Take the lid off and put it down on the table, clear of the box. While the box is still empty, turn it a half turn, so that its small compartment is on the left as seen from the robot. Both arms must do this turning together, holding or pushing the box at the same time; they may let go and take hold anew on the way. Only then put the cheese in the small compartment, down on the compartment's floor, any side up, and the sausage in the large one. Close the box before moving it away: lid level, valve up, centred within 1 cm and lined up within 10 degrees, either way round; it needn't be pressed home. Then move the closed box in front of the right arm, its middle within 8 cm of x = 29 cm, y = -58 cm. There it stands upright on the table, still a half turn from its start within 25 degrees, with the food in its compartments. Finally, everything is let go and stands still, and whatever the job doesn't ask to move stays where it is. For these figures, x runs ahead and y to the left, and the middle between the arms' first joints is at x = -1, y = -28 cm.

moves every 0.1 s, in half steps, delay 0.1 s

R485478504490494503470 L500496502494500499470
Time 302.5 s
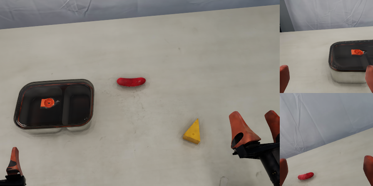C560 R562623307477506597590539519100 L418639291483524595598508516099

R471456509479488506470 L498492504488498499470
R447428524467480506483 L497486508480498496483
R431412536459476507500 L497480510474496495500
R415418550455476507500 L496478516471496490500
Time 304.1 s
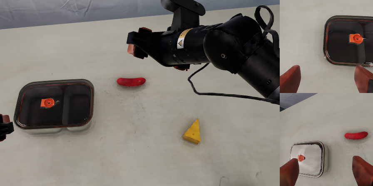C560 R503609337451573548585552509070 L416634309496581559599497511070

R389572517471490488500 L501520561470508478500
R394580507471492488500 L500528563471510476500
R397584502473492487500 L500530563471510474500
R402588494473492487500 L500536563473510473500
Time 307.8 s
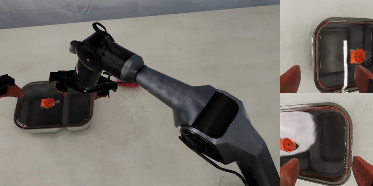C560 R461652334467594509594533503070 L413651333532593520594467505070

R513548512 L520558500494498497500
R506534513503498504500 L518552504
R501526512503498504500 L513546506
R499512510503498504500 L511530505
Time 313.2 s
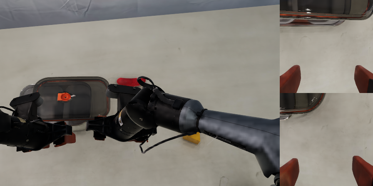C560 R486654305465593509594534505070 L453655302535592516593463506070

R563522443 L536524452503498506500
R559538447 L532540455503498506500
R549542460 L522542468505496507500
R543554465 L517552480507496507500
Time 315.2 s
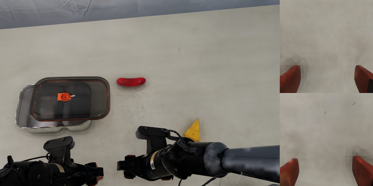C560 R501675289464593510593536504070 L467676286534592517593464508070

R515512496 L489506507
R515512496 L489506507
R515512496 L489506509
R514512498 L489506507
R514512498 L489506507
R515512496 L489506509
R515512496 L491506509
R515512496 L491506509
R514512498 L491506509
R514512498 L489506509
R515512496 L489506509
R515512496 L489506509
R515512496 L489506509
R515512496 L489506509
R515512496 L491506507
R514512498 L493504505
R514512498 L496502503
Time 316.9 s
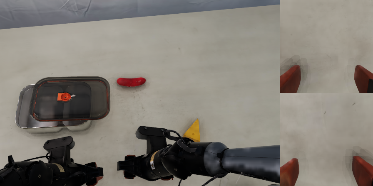C560 R501675289464593510593536504070 L467676286534593518593465507070

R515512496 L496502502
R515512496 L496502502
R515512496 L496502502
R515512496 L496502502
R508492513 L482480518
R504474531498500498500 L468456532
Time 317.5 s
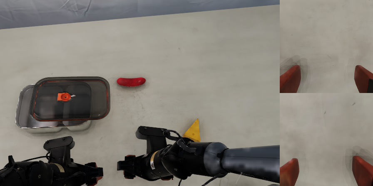C560 R501675289464593510593536504070 L466676286533593518593465507070

R496448552 L456424551500502504500
R492428568498496500500 L446402562499504506500
R486420579496496500500 L437398573499502506500
R486422585496494498500 L430400576499502506500
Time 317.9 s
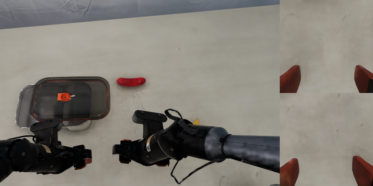C560 R497666298462592510593538502070 L459665296531593518594467509070

R477436592494496499500 L425414588499502508500
R470454597492496497500 L422430593497502508500
R461476604490496499500 L421454603495500509500
R454488609490496499500 L422470609495500507500
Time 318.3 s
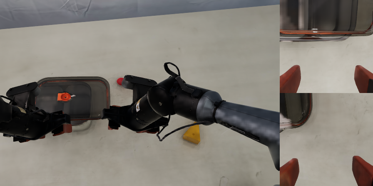C560 R490654315459591509591541503070 L447652312528594519595470509070

R450496613492496501500 L422482613495500507500
R448500615492496501500 L421488615497500508500
R456502599492496501500 L431490600497500508500
R466502584492496499500 L441490584497500508500
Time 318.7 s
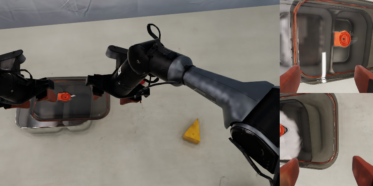C560 R479652335456590507590544503070 L434650332525595518596473511070

R486504547492496497500 L464490546
R504506519492498497500 L482492518
R514508502495498495500 L494492501
R514506498495498495500 L496492500
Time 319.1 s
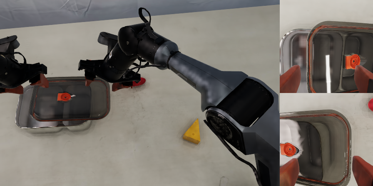C560 R474652343455589505590544503070 L429650340522596517596475512070

R514506500494498497500 L496492500
R514506500 L496494500
R514506500 L496494500
R514508500 L496492500
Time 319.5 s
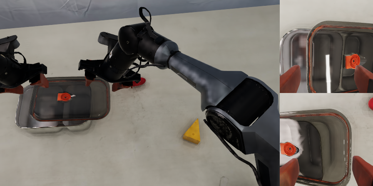C560 R474652343455589504589545503070 L429649340522596517596475512070

R514508500 L496492500
R514508500 L496494500
R514506500 L496494500
R514506500 L496492500
R512506499 L496492500
R508504499 L496492500
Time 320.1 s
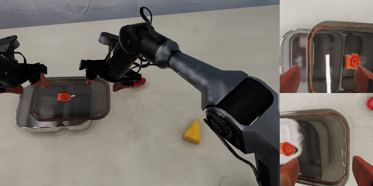C560 R475653343456590503590544503070 L429650340522596516596475512070

R508504499 L496492500
R508504499 L496492500
R508504499 L498494500
R508504499
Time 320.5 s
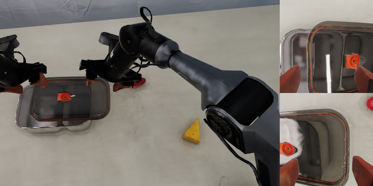C560 R475653343456590503590544503070 L429649340522596516596476512070

R508504499
R508504499
R504502498
hold
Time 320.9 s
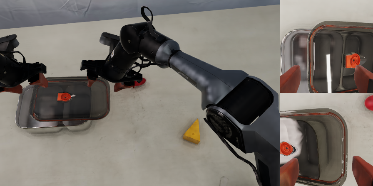C560 R475653343456590502590544503070 L429649340522596516596476511070

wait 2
R500522496498498498500 L498522496494500497500
R499542492495496495500 L499544490488502497500
R497554490495496495500 L499558488488502497500
R495558489494498497500 L502562486489502495500
R491550493 L503554490493500495500
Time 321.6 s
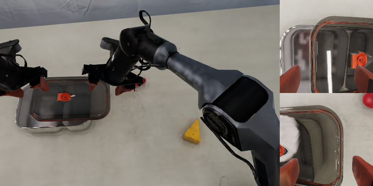C560 R476659342458591499591542503070 L428654338523597511596476512070

R489542495 L502546496
R484524496 L510530501
R480512498 L516520502
R478502497 L520510502
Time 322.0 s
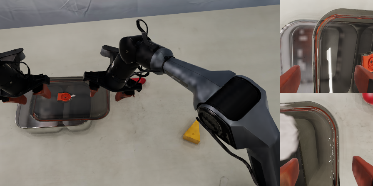C560 R475665341459591497591541503070 L428660337523597508596476512070

R474496499 L524508503
R474494501 L528508501
R476494499 L528506501
R480496498 L528506501
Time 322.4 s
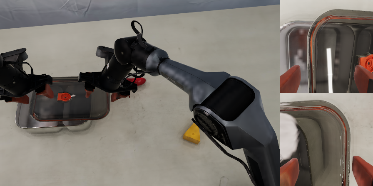C560 R472664341458590498590543503070 L430661338523597508596476511070

R480498496 L528506501
R484498496 L524506501
R488498497 L518506500
R490496497 L516506498
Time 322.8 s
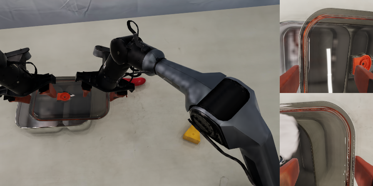C560 R470665341458591498591542503070 L431661338523597509596476512070

R490496497 L516506498
R490496497 L516506498
R490496497 L516506498
R490496497 L516506498
R492496499 L516506498
R492496499 L516506498
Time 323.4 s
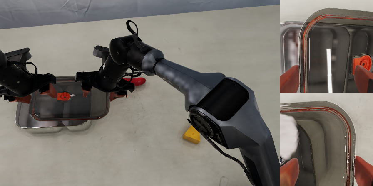C560 R470665341459591498591541503070 L431661338523597509596476512070

R492496499 L514504498
R492496499 L512502497
R490496497 L512502497
R490496497 L512502497
R490496499 L510500497
R490482497504500500500 L510490497503500494500
R490466497508500497500 L510482497507500491500
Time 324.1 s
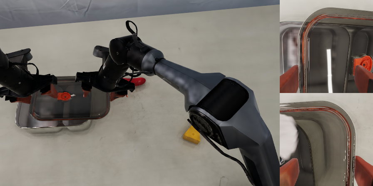C560 R471665342460592498592540503070 L432661338523597509596476512070

R488454497513500495500 L510472497511502489500
R484444496515500496500 L508464501514502488500
R482436496516500498500 L506460503516502488500
R482434496514500498500 L506462503516502488500
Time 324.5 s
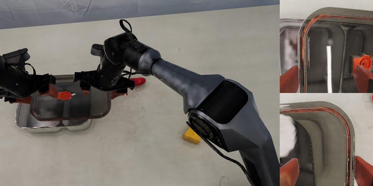C560 R471662341466594502594534505070 L433659338527595513595471512070

R482448496512500501500 L508472501511502491500
R482462496507500505500 L508480501507502495500
R482474496505500507500 L508486501
R482476496503500506500 L506488501
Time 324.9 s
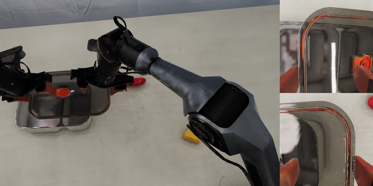C560 R471657342469595506595530506070 L433656338530594518594468511070

R480476496503500508500 L506488501
R480478498503500508500 L506488501
R482480498505500509500 L506488501
R482478498505500509500 L506488501
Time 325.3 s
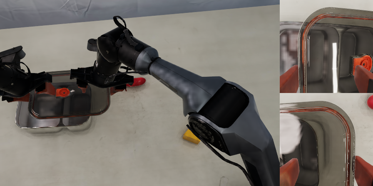C560 R471657342470595506595530506070 L433656338530594518594468510070

R480480498503500508500 L506490503
R480480498503500508500 L506492503
R480480498503500508500 L506492503
R480480498503500508500 L506492503
R480480498503500508500 L506492503
R480480498505500509500 L506492503
R480480498505500509500 L504494500
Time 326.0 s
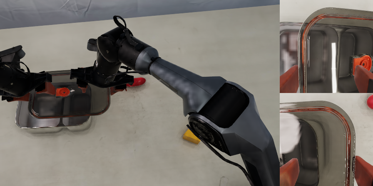C560 R471657341470595506595530506070 L433655338530593518594467510070

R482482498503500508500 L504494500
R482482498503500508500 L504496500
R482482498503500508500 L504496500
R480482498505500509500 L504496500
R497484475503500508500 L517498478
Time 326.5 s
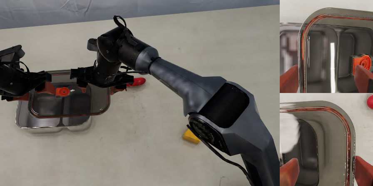C560 R471656341470595506595530506070 L433655338531593519594467510070

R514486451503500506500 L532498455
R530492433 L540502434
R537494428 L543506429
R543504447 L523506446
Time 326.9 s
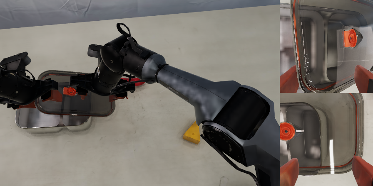C560 R472653333465593508594534507070 L440654330534592518593465508070

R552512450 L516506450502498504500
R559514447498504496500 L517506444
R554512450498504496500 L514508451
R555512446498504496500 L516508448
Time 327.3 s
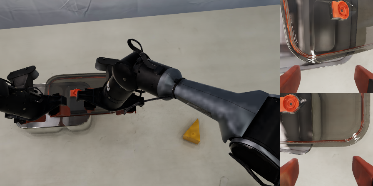C560 R478653323464593508593535508070 L447654320534592518593464507070

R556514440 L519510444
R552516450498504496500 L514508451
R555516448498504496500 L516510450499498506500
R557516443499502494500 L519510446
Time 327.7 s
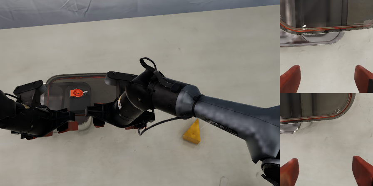C560 R484653313464593509593536507070 L453654310535592518593463507070

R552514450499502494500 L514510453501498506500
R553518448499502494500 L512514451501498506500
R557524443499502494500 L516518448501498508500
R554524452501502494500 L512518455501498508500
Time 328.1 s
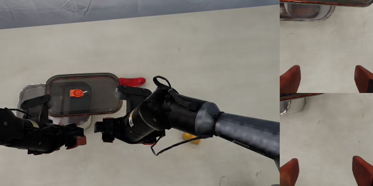C560 R490653303463593508593537505070 L459654300536592517592462506070

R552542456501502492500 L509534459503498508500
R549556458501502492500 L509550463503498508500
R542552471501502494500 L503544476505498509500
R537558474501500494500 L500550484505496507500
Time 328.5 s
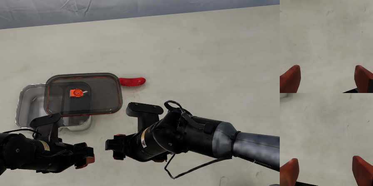C560 R496658294464593508593536504070 L464659291535592515593463506070

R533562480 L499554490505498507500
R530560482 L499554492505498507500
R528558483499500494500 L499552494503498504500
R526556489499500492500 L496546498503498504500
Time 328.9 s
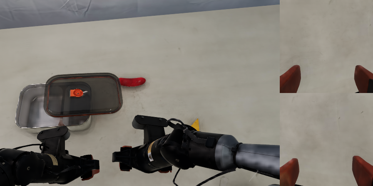C560 R499664291463592510593537504070 L466666287534592517593464506070

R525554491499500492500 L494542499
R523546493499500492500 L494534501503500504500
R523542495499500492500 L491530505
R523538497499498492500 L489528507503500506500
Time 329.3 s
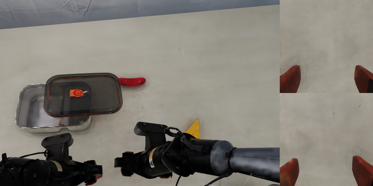C560 R499670289463592510593537503070 L467672286535592517593464507070

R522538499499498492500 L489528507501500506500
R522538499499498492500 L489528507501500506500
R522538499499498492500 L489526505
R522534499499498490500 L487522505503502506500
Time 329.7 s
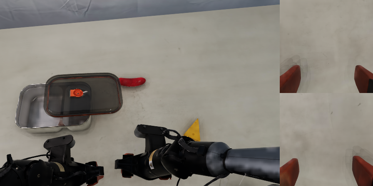C560 R499673289462592510593538503070 L467675286535592517593464507070

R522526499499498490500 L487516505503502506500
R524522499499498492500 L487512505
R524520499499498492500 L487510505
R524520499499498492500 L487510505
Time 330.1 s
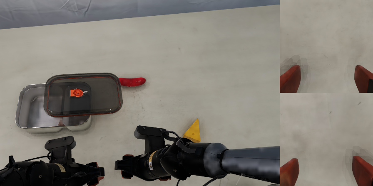C560 R499674289462592510593537503070 L468676286534592518593464507070

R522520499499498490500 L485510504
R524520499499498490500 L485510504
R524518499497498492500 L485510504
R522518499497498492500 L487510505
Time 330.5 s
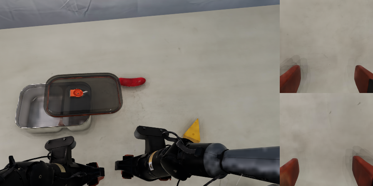C560 R499674289463592511593537503070 L468676286534592518593464507070

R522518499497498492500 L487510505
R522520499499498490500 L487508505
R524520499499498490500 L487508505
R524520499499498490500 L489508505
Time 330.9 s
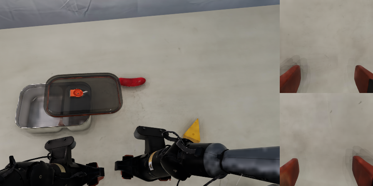C560 R499674288462592510593538503070 L467676286534592518593464507070

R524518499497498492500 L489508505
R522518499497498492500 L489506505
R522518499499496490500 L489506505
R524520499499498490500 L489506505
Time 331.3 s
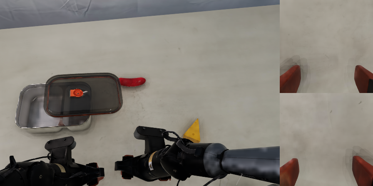C560 R499674288462592510593538503070 L467676286534592518593465507070

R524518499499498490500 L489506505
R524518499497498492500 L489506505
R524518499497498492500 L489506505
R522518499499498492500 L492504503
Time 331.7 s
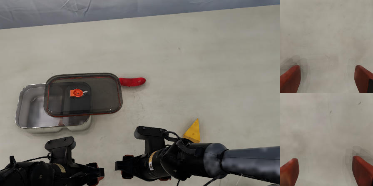C560 R499674288462592510593538504070 L467676286534592518593465507070

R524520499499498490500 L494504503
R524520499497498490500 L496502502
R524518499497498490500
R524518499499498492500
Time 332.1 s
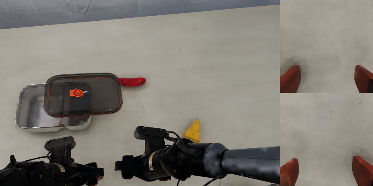C560 R499674288462592510593538503070 L467677286533593518594466506070

R524518499499498490500
R522500517497498492500 L486478516
R518480534497498494500 L476454533498498502500
R515450558497496496500 L465420552498498502500
R511430572497494496500 L460398564498498504500
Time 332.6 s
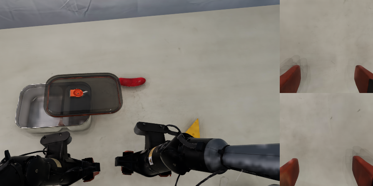C560 R499671292462592510593538503070 L464673290532593519594467507070

R508424584494494497500 L453392575497498506500
R507428590492492497500 L448392580495496507500
R502444603492492497500 L442408592495496507500
R495462610492492497500 L442428600495496507500
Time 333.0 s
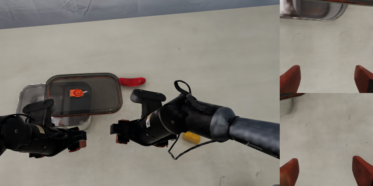C560 R496656307458590509591541505070 L456657304529594519595469510070

R487488619490492497500 L442454610495498509500
R481506623488490499500 L444472616495498509500
R479518624488490499500 L445484618495496509500
R477522624488490501500 L447490618495496507500
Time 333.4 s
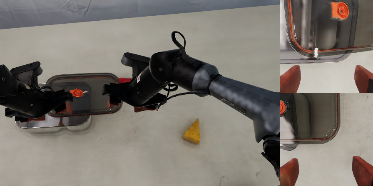C560 R489651329455589506589545506070 L446650323523596517595474514070

R483522607490492499500 L455492603495496507500
R489520591490494499500 L461492588495498505500
R504520553492494497500 L476492551
R513518522493496495500 L489492521
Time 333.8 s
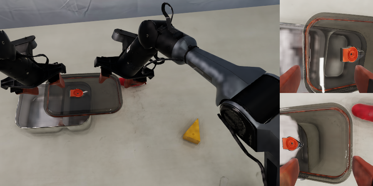C560 R482652347452588502588548508070 L439650341519597516596478517070

R522518503493496493500 L498492502
R523518497493498493500 L500492498
R523518497495498493500 L500492500
R522518499495498493500 L500490500
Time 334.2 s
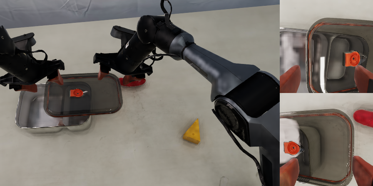C560 R482652348452588501587548508070 L438650342519597514596478518070

R522518499495498493500 L500490500
R522518499495498495500 L500490500
R522518499495498495500 L500490500
R522518499495498493500 L500492500
R524518499495500493500 L500492500
R524520499495500493500 L500494500
